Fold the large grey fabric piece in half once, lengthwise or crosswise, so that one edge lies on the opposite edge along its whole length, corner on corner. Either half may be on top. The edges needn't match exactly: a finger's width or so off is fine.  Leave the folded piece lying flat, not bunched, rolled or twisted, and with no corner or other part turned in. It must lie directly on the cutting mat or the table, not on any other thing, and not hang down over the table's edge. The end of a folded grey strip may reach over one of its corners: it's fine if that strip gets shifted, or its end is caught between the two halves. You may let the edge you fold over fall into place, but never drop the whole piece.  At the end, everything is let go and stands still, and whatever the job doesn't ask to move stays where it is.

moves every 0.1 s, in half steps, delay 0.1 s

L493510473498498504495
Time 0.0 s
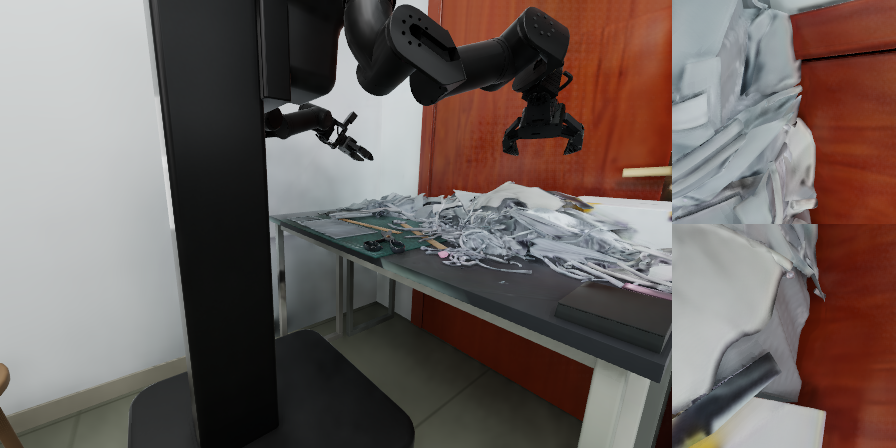C512 R634497439552558563577501436095e521458373 L542497574579555527533500406095e442461488

L486522445495498511495
L484528425493498513500e461494476
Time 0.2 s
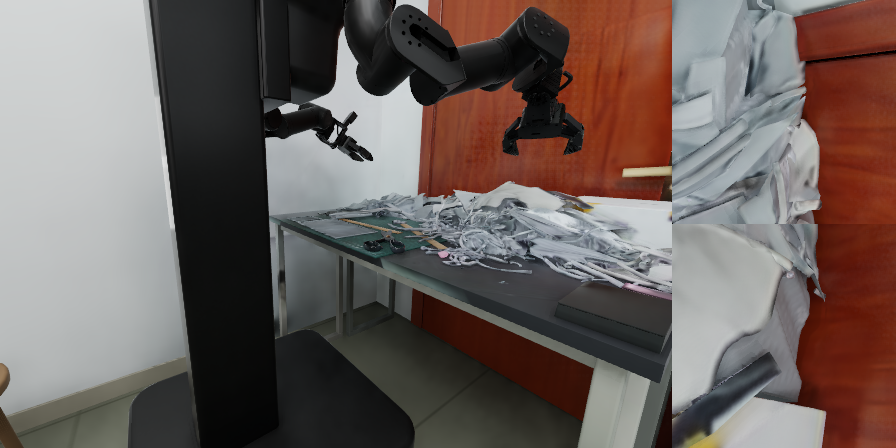C512 R634497439552558563577501436095e521458373 L540498571577557528534500406093e441461486

L491516455497498506500e460492498
L488518451497500508495
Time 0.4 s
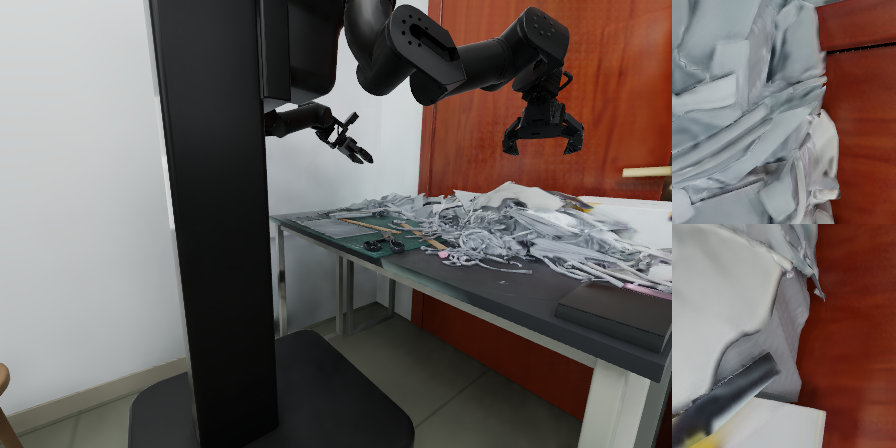C512 R634497439552558563577501436095e521458373 L539500565575560528535499406090e438460484

L483524441495498513495
L486526427493498513500
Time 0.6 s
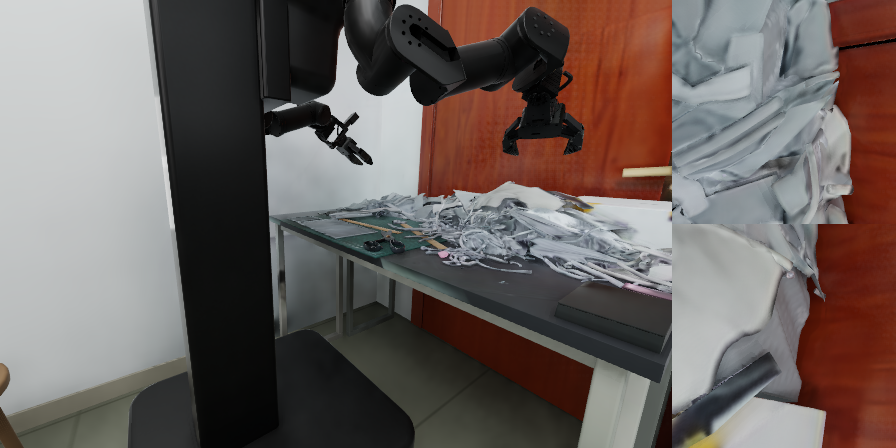C512 R634497439552558563577501436095e521458373 L537503559571564527536499407088e435460482

L484526427493498511493e466490486
L484526427493498511495e463490492
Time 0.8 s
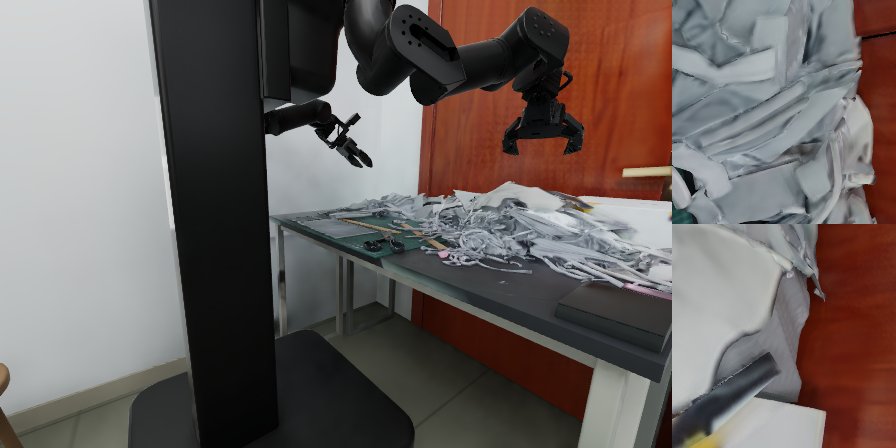C512 R634497439552558563577501436095e521458373 L536505552569567527538498408085e432459480

L480528428496498515500
L486526425493498513494
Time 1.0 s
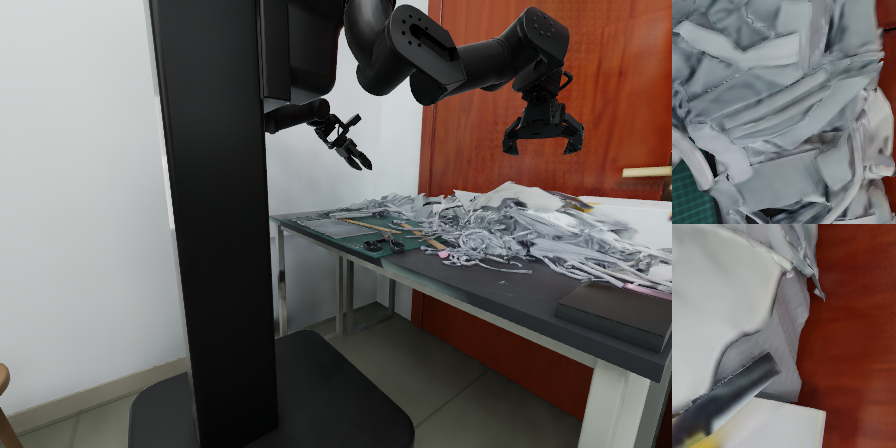C512 R634497439552558563577501436095e521458373 L534508546565571527539499408082e430458478

L485526423493498511495e482494482
L484526427493498511500e478492486
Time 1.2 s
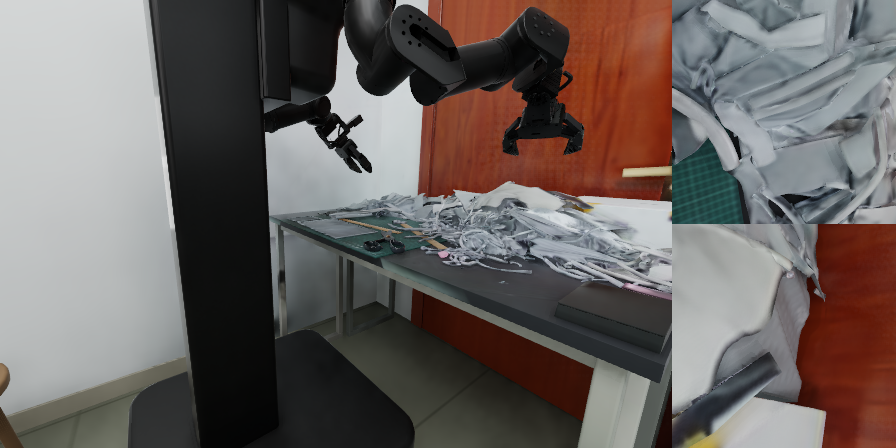C512 R634497439552558563577501436095e521458373 L533510540562574526540498408080e429458476

L480526428493500513494
L484526427493498513495
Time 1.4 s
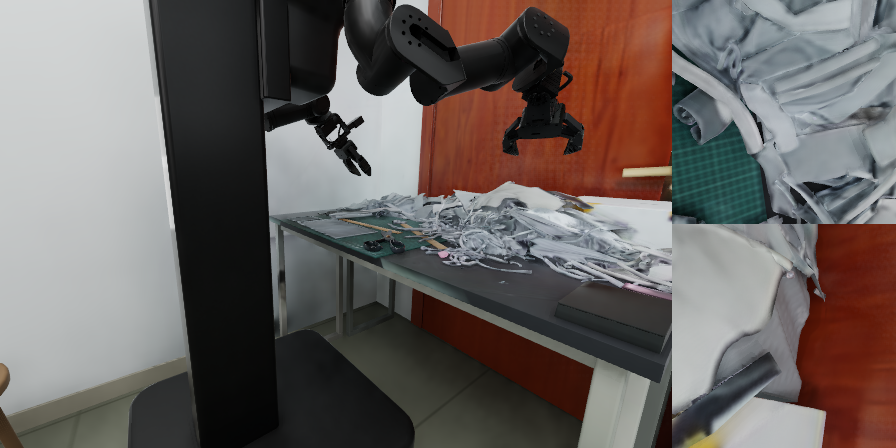C512 R634497439552558563577501436095e521458373 L530514532558578525541498409077e427457474

L484526427493498513500
L486526425493498511494e494494479
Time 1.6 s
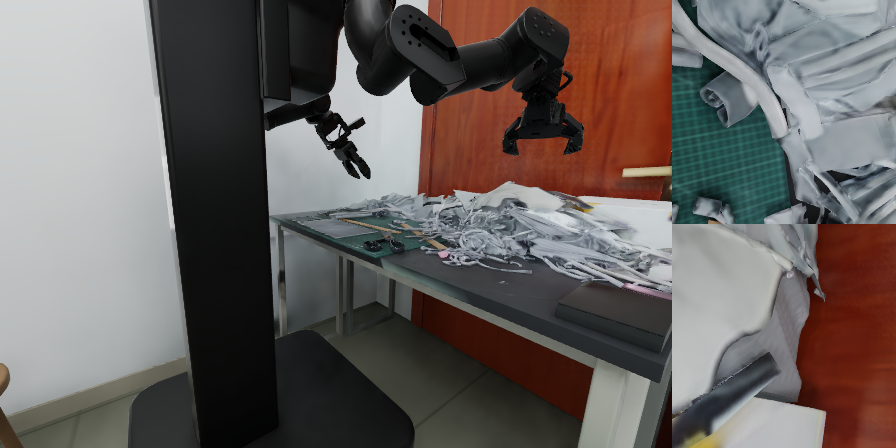C512 R634497439552558563577501436095e521458373 L529516525554581524542498409073e427457471

L484524427493498511495e492494481
L482526428493498513500
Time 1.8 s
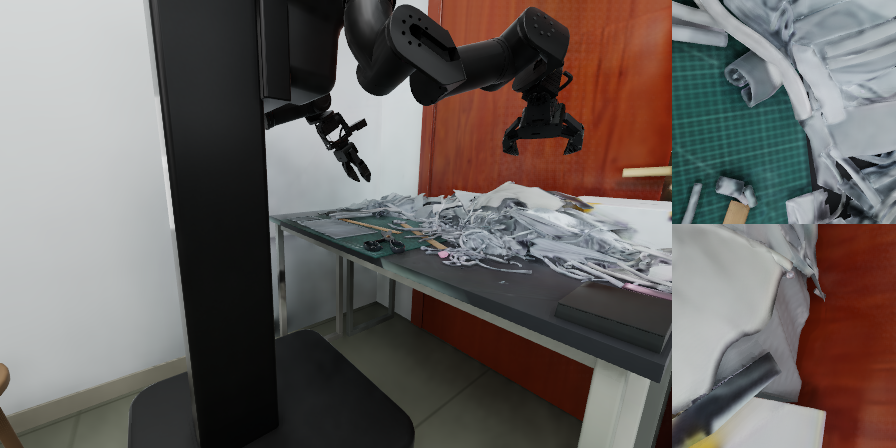C512 R634497439552558563577501436095e521458373 L527519519550583523543498410070e427456469

L484524427493498513494
L484524425493498513495
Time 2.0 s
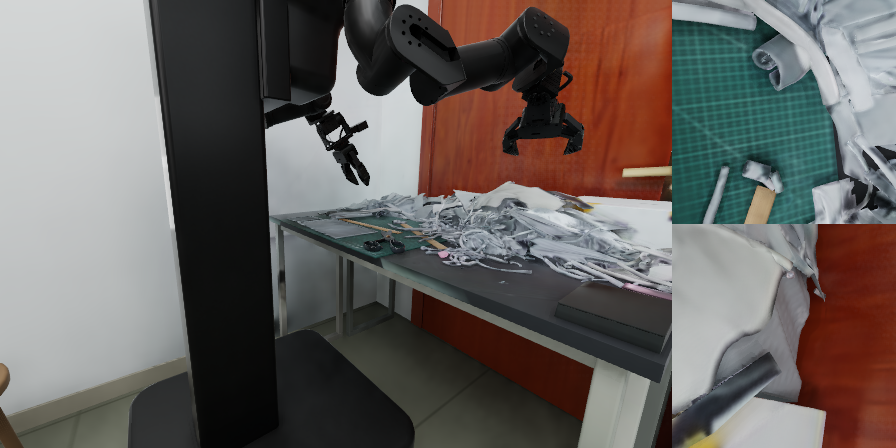C512 R634497439552558563577501436095e521458373 L525521512546586522545499410068e427456465

L484526427493496511500
L484526425493496511494e492494487
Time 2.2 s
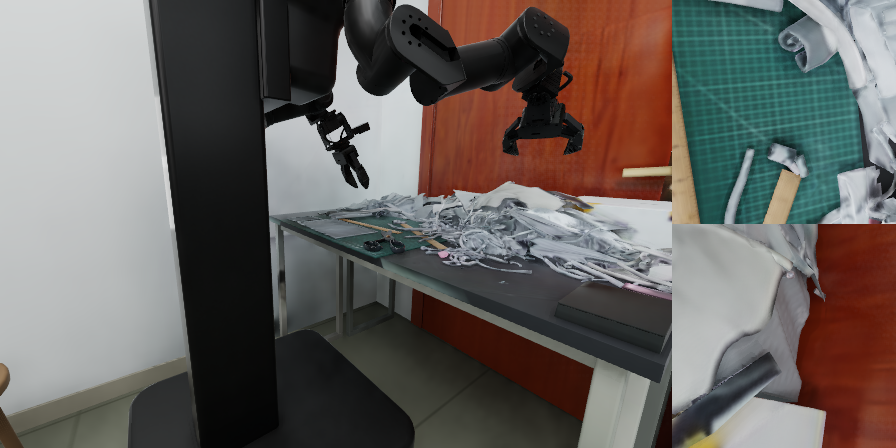C512 R634497439552558563577501436095e521458373 L524523505543588521546499411065e427455462

L480530428493498513495
L478530430494498515500
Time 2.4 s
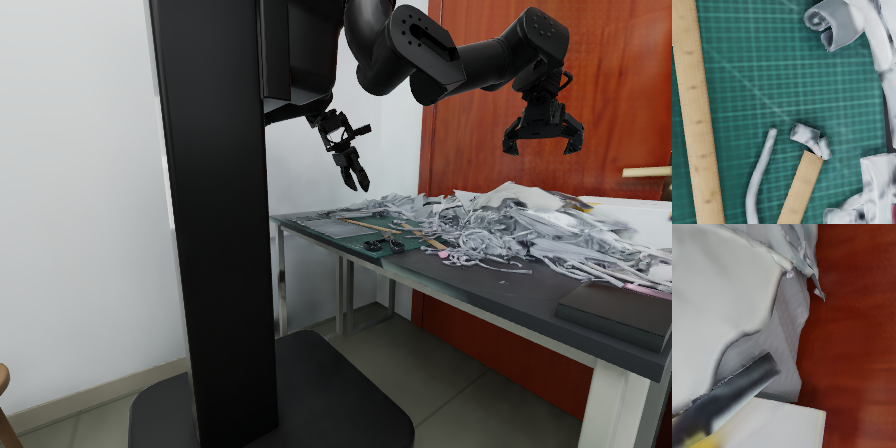C512 R634497439552558563577501436095e521458373 L523525500540590520547499412063e427455461

L480530426493498513494
L480528428493498513495
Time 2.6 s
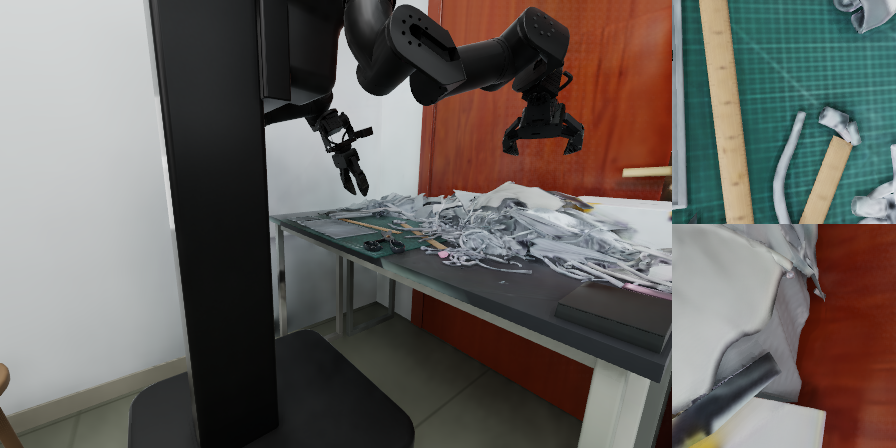C512 R634497439552558563577501436095e521458373 L520529491534592519549500413060e427454460

L482526432493498513500
L489518457495498509500
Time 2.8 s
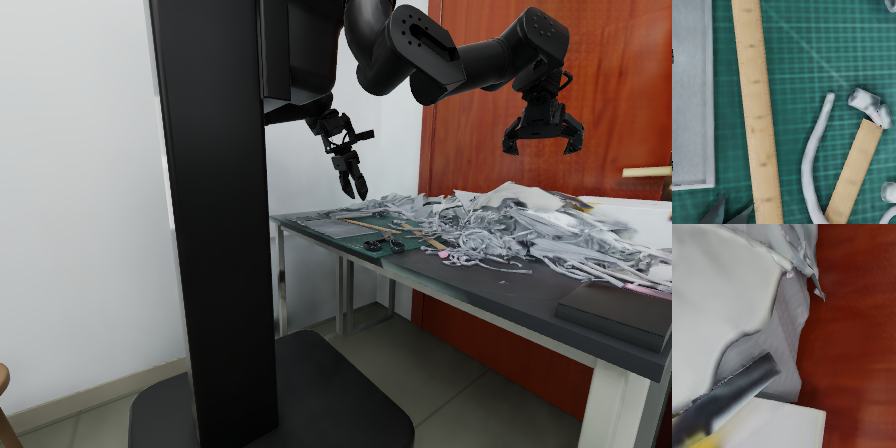C512 R634497439552558563577501436095e521458373 L518531484530594517550500413057e427454460

L492514467496500504495
L492512469496500504495
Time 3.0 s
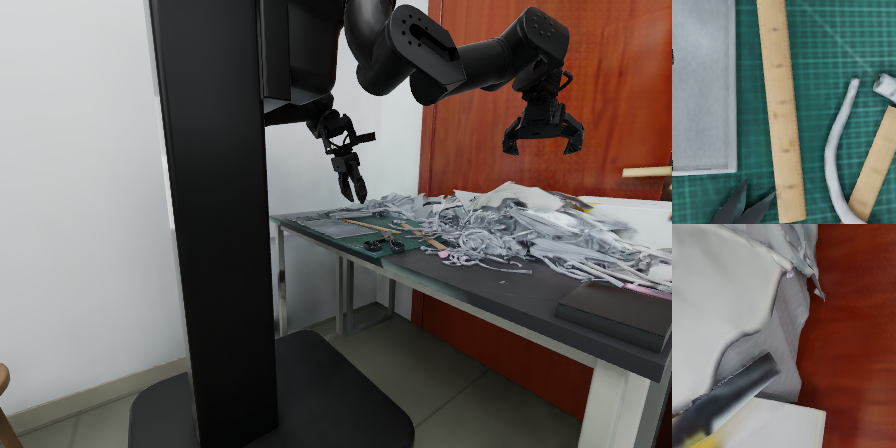C512 R634497439552558563577501436095e521458373 L518532482528595516550500413056e427454460

L490514463497500506500
L493512473499498506500
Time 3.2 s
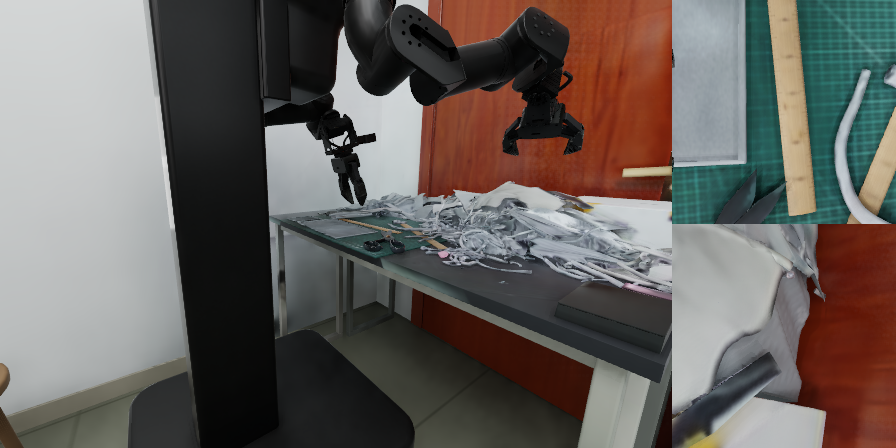C512 R634497439552558563577501436095e521458373 L517534478526595515550500413052e427454460

L495510476
L498508482498500502500
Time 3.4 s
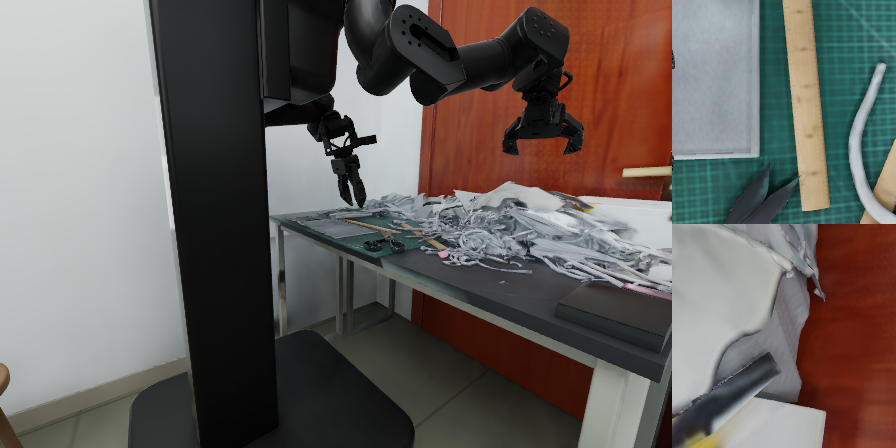C512 R634497439552558563577501436095e521458373 L516535476525596515551500414052e427454459

L494508483e496506523
L494506485498500504500e495506527
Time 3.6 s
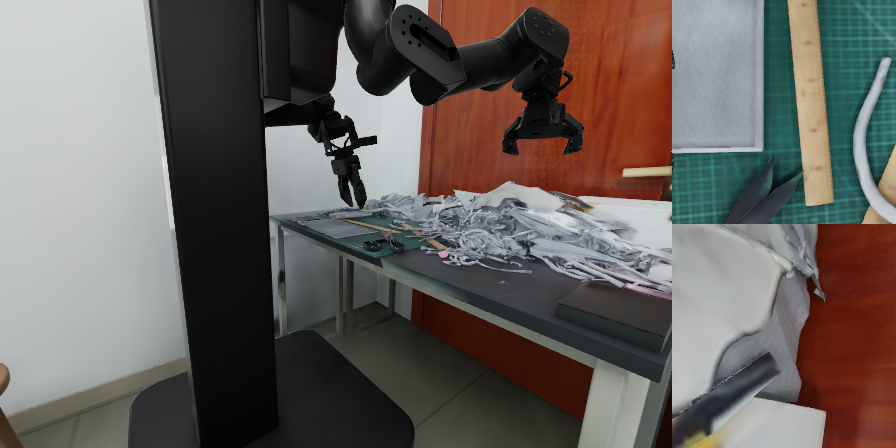C512 R634497439552558563577501436095e521458373 L516535474524596514551499414052e426454461

L495508489
L501506488498500502500
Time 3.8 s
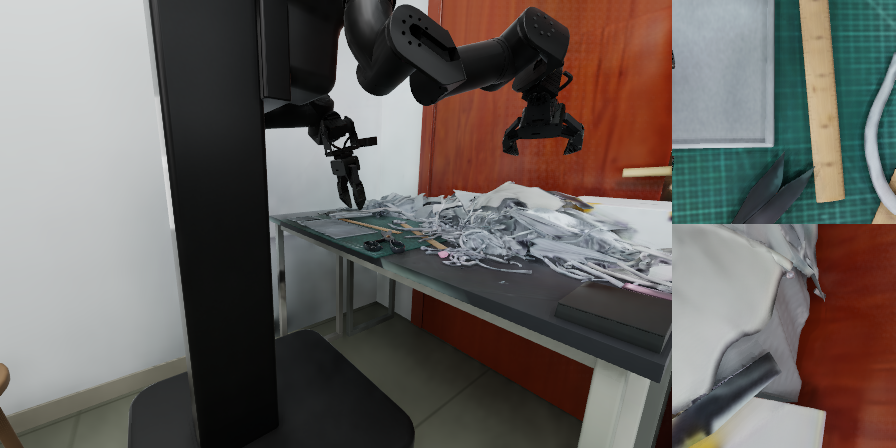C512 R634497439552558563577501436095e521458373 L515536473523596514551500414052e426454462

L497504492
Le497502512
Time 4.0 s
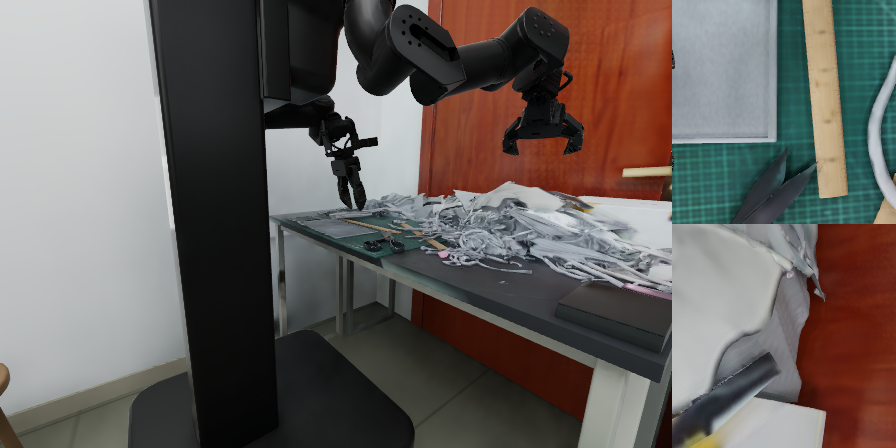C512 R634497439552558563577501436095e521458373 L515536472523597513551500414052e426454462

Le498502514
hold
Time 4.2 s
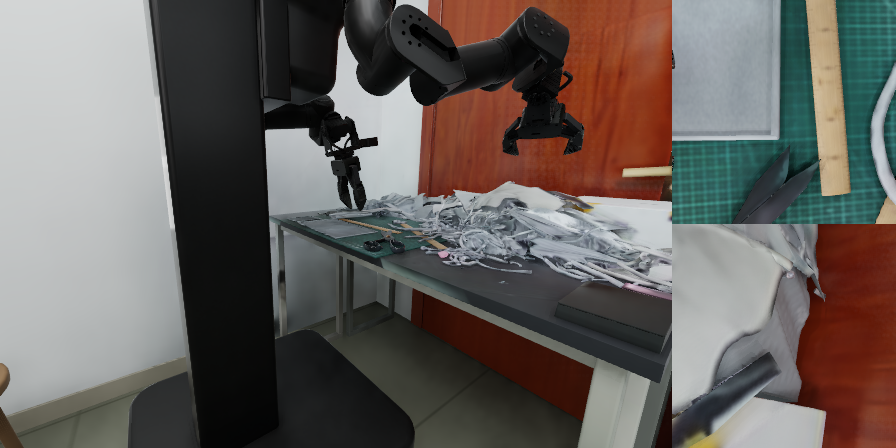C512 R634497439552558563577501436095e521458373 L515536472522597513551500414052e426455463

hold
hold
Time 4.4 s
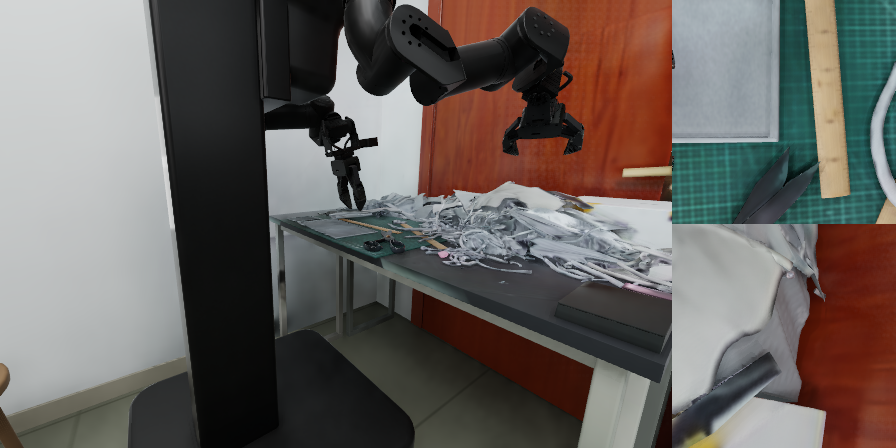C512 R634497439552558563577501436095e521458373 L515536472522597513551500414052e426455464

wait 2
L503526490500500500488
L506552481500500500488
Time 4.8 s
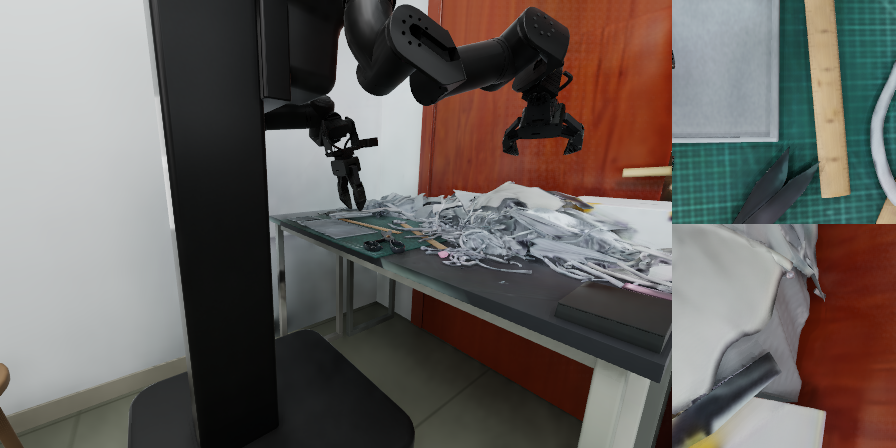C512 R634497439552558563577501436095e521458373 L515537472522597513551500414051e426455464

L505566475500502502478
L507564475500502500484e512512539
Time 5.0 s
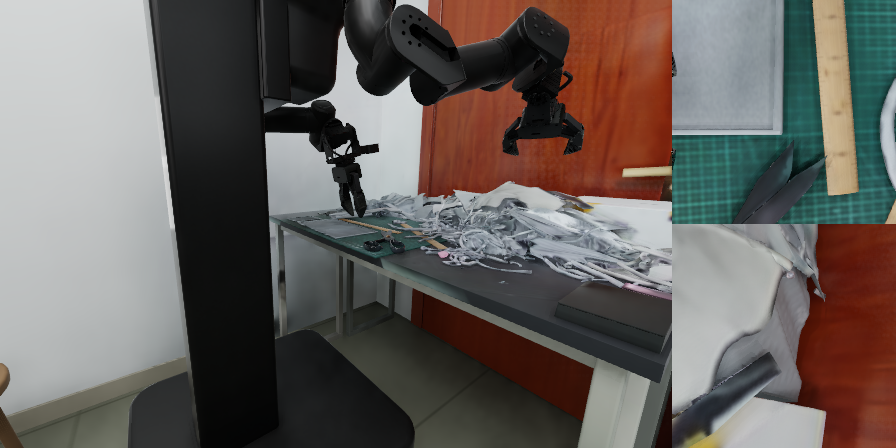C512 R634497439552558563577501436095e521458373 L516543470522597513551500414041e427455465

L504548485500500500489e509512545
L496536498
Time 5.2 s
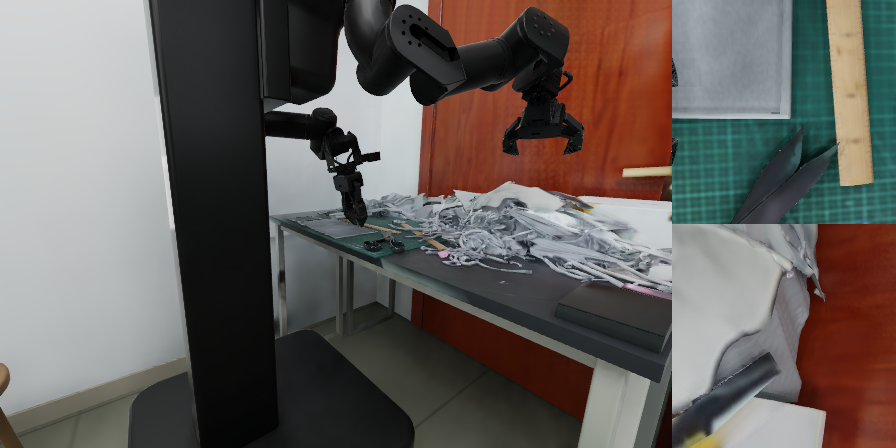C512 R634497439552558563577501436095e521458373 L517550467522597513551499414029e428457469

L500520502
L500512500
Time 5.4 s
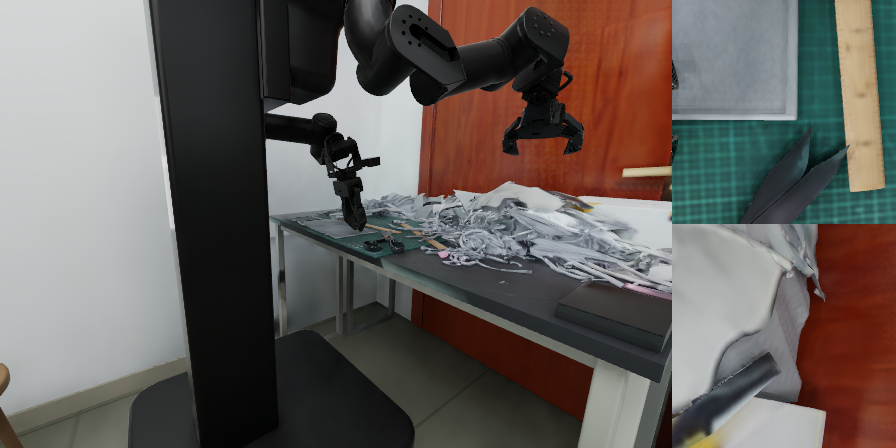C512 R634497439552558563577501436095e521458373 L517552467522597513551500414028e429457471

L502504502500500500471e503504526
L500502502500500500471e501504526
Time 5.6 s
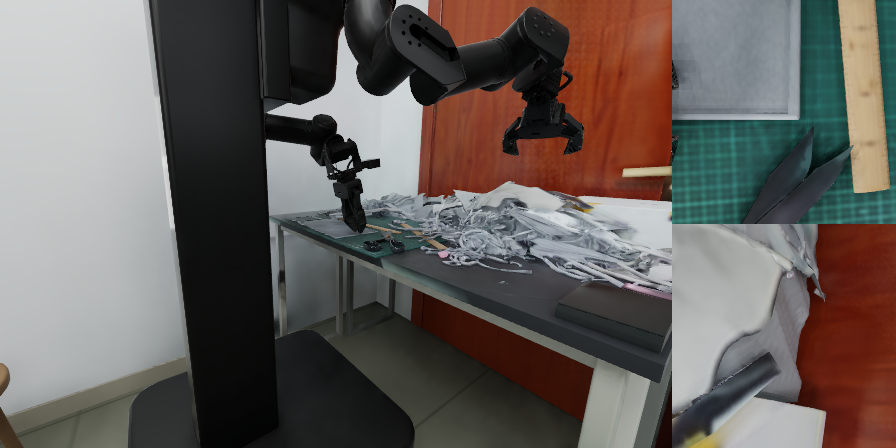C512 R634497439552558563577501436095e521458373 L517552467522597512552499414020e429457473

L501500506502502500480
L502500500500500500492
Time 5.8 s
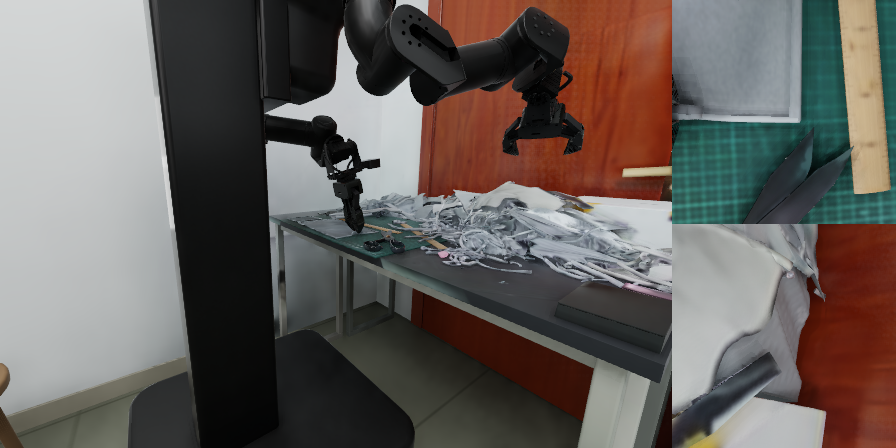C512 R634497439552558563577501436095e521458373 L517552467522597513551500414008e429458474

L502500500500500500492
L502500500500500500492
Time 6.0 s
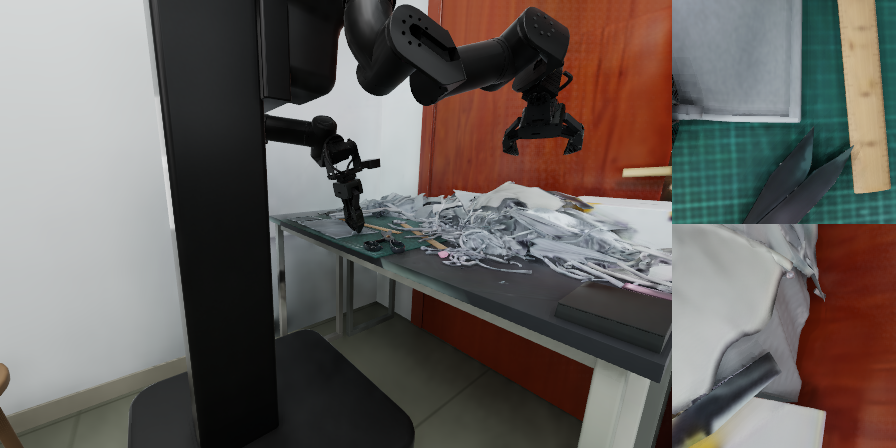C512 R634497439552558563577501436095e521458373 L517552467522597513551500414008e429458474

L500480502
L499458506
L490430519
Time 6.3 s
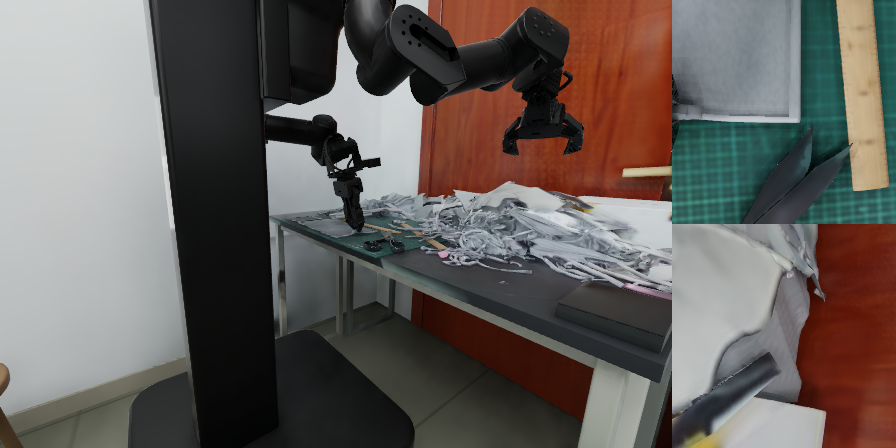C512 R634497439552558563577501436095e521458373 L517549467522597513551500414008e428457474

L481416530e467490526
L487446524e477494525
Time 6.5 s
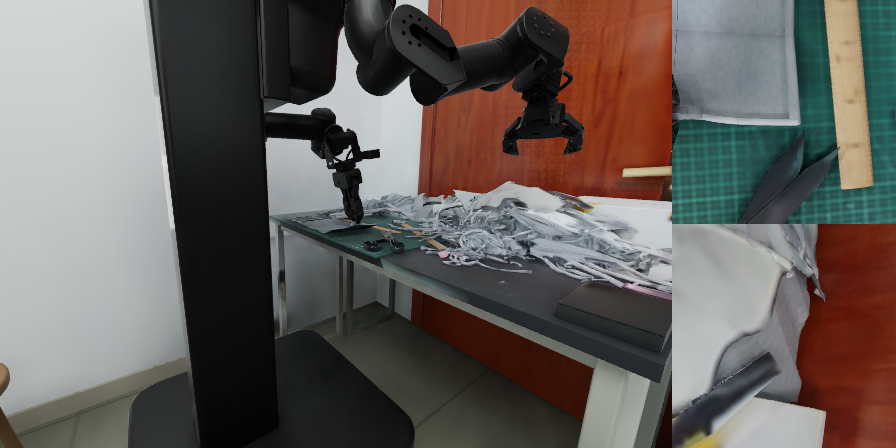C512 R634497439552558563577501436095e521458373 L515540469522597512551499414008e426457476

L498482514
hold
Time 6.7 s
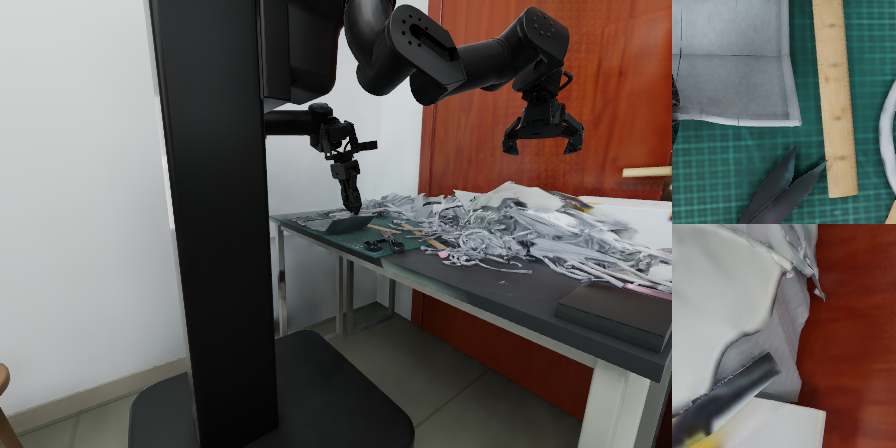C512 R634497439552558563577501436095e521458373 L515538471522597513551500414008e424456477

hold
hold
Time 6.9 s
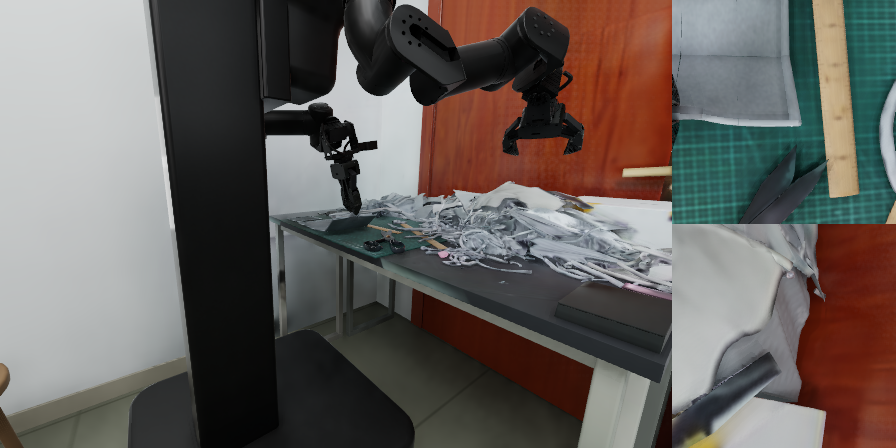C512 R634497439552558563577501436095e521458373 L515538471522597513551500414008e424456477

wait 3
L483468524
L469436550
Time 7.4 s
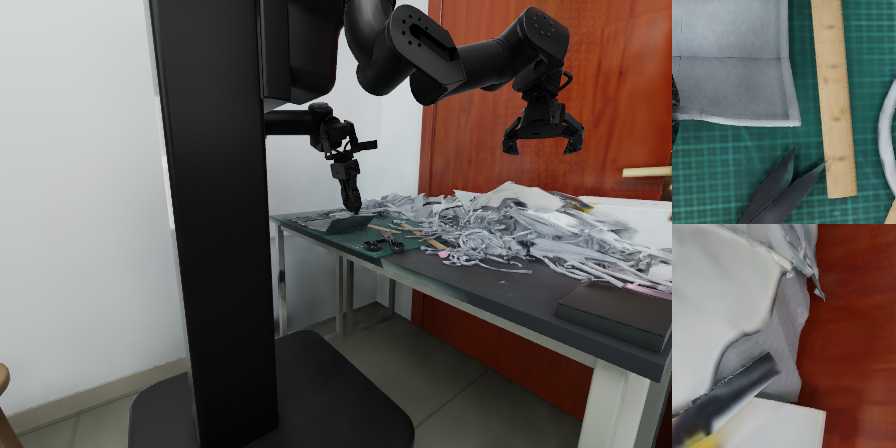C512 R634497439552558563577501436095e521458373 L513536472522597512551500414008e423456478

L460430577
L455440585
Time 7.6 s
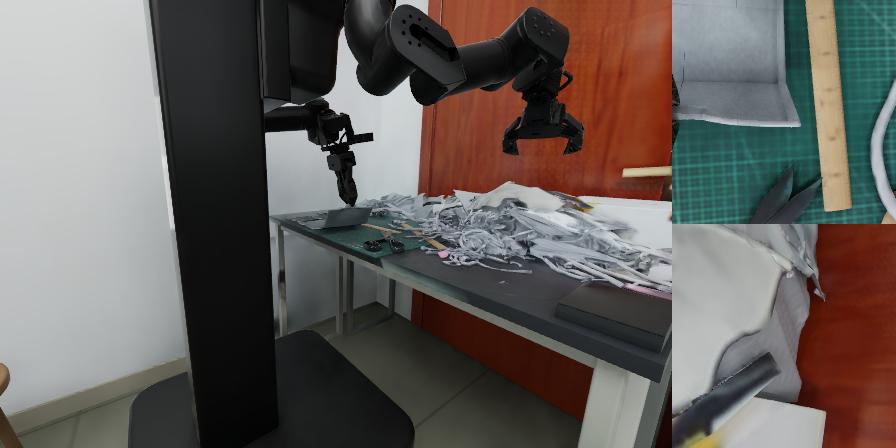C512 R634497439552558563577501436095e521458373 L511530477522597512551499414008e420454479

L455462584
L460476575
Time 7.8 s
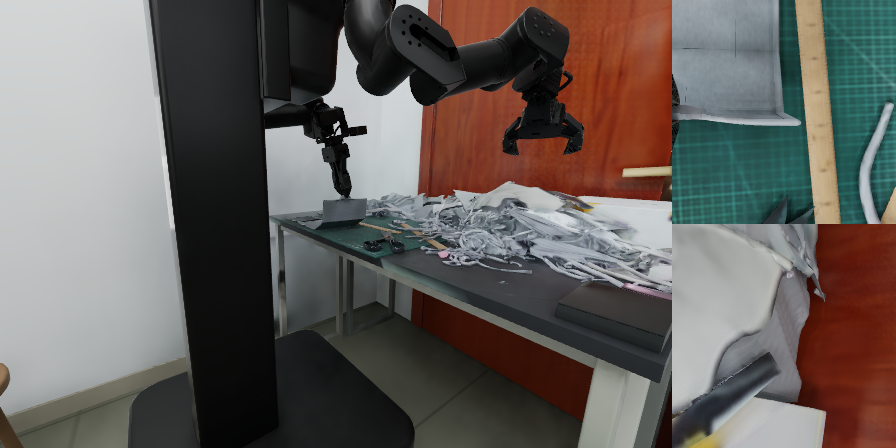C512 R634497439552558563577501436095e521458373 L505524487522597513551500414008e416452484

L461484567
L461494567
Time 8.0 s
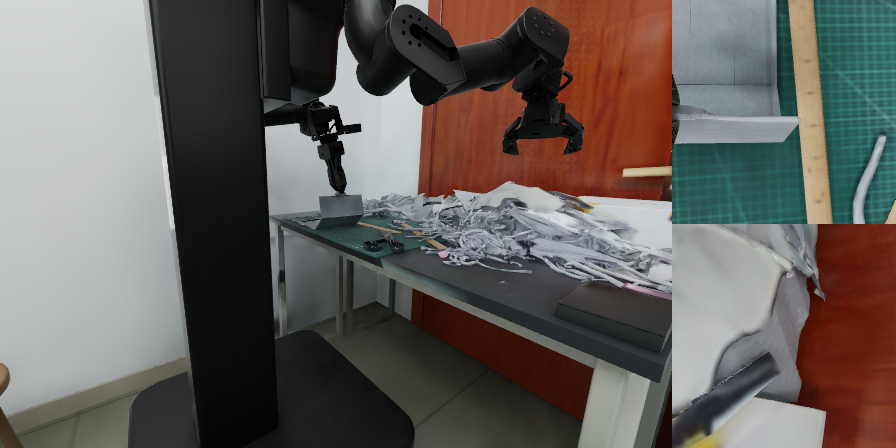C512 R634497439552558563577501436095e521458373 L502522493522597513551499414008e412450488

L459502569
L459506567
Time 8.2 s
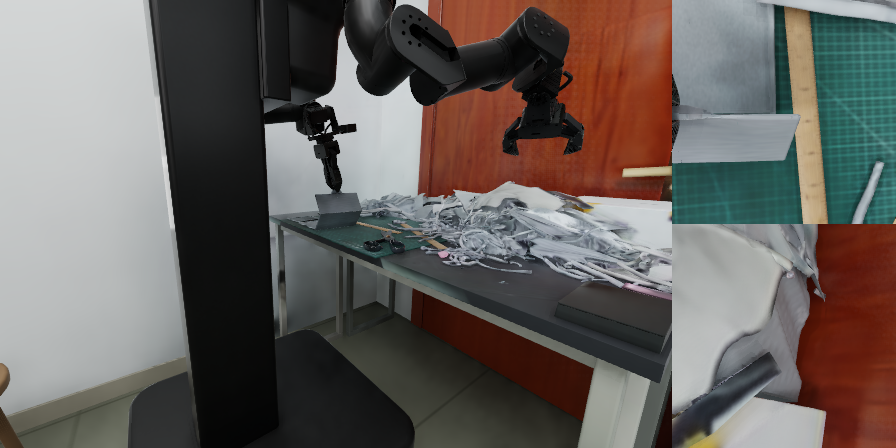C512 R634497439552558563577501436095e521458373 L498523500522597513551499414008e409447492

L461514565
L461524563
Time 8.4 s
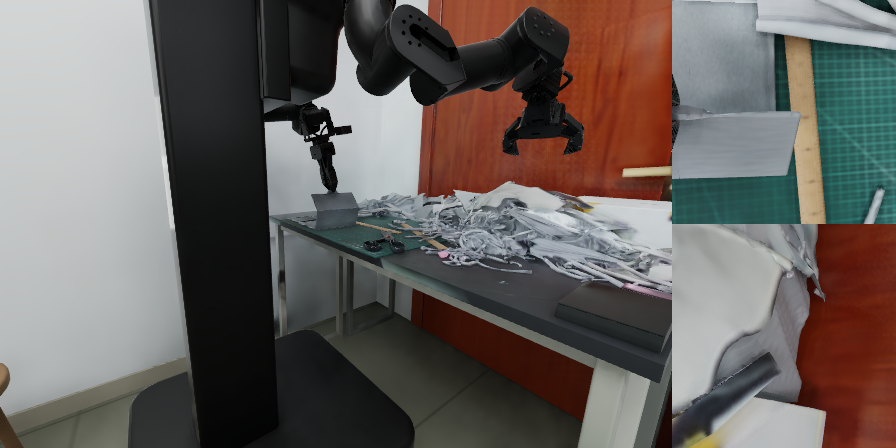C512 R634497439552558563577501436095e521458373 L496523504523597513551499414008e407444495

L459530561
L462538557
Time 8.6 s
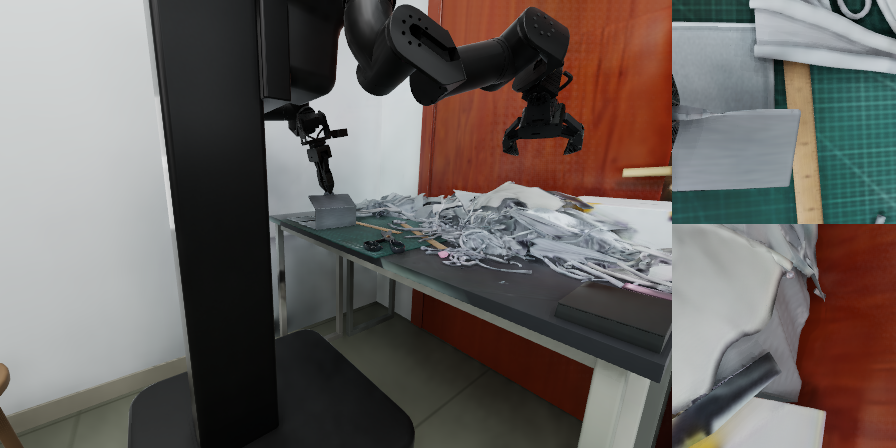C512 R634497439552558563577501436095e521458373 L491526511523596513551499414008e403441499

L464546554
L465548548
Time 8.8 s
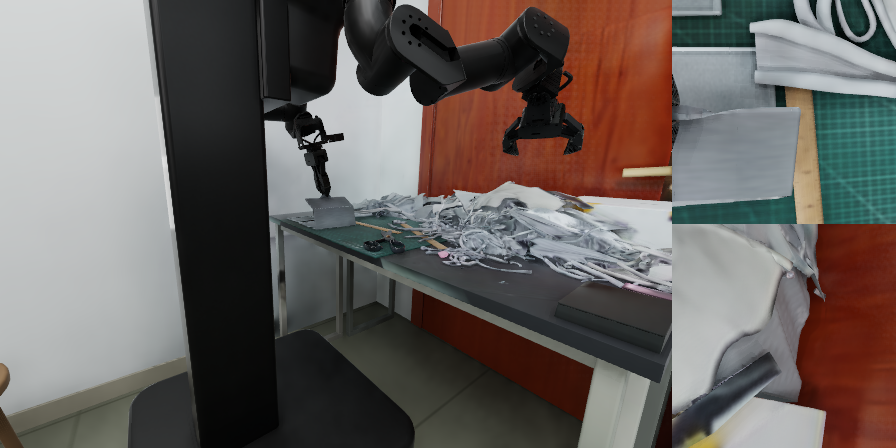C512 R634497439552558563577501436095e521458373 L489529515523596513551499414008e402439501

L470556542
L476564535
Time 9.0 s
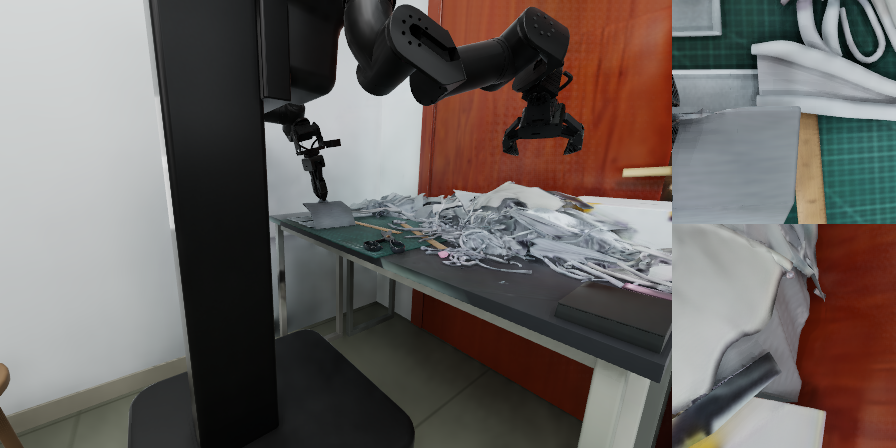C512 R634497439552558563577501436095e521458373 L486535522523596514551500414008e401437504

L479562527
L484554520
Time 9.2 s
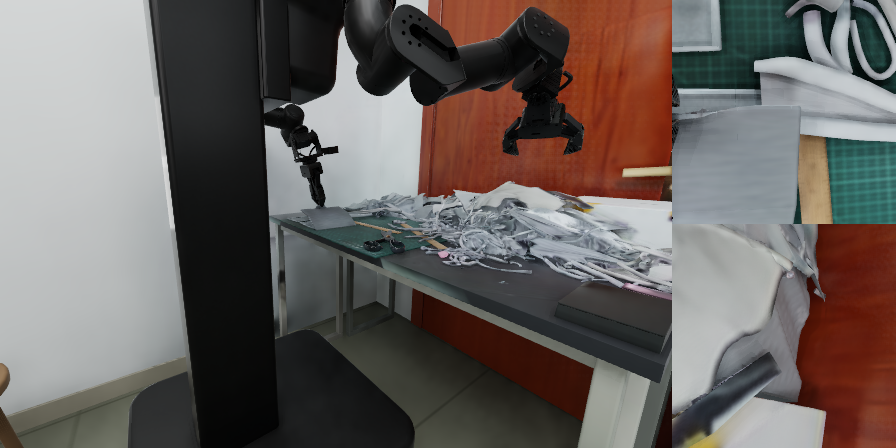C512 R634497439552558563577501436095e521458373 L484542524522597513551500414008e402437505

L489550513
L495536507
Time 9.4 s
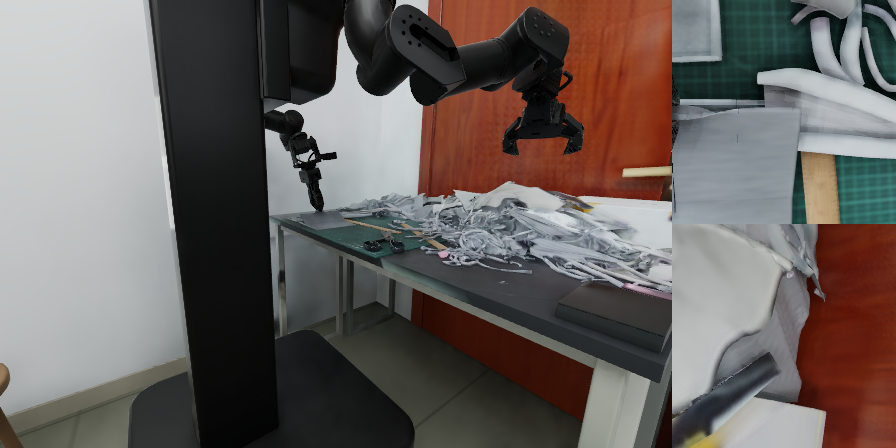C512 R634497439552558563577501436095e521458373 L483546526522597513551500414008e403437506

L498524502
L500510500500500500530
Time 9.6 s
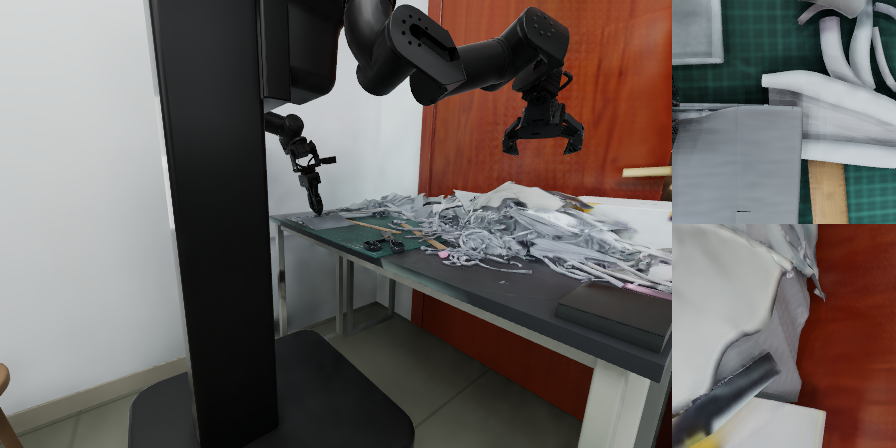C512 R634497439552558563577501436095e521458373 L482549526522597513551500414008e403438506

L500504500500500500530
L500482500500500500540
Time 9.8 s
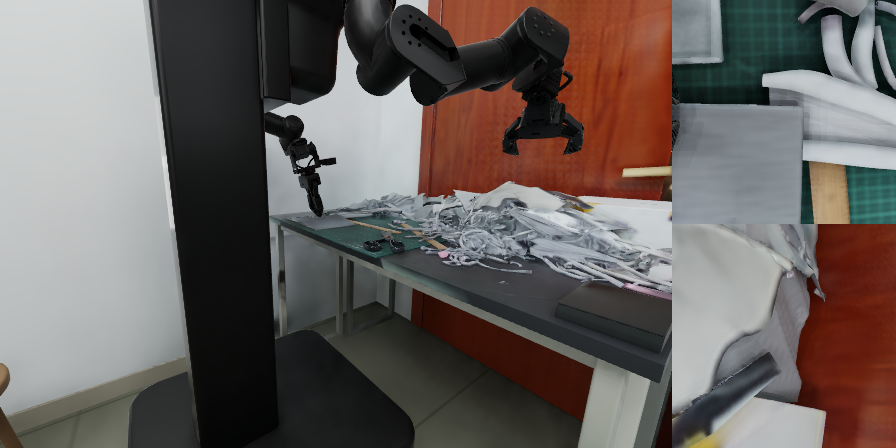C512 R634497439552558563577501436095e521458373 L482549526522597513551500414027e403438506

L500462500500500500539
L505426491500500498540
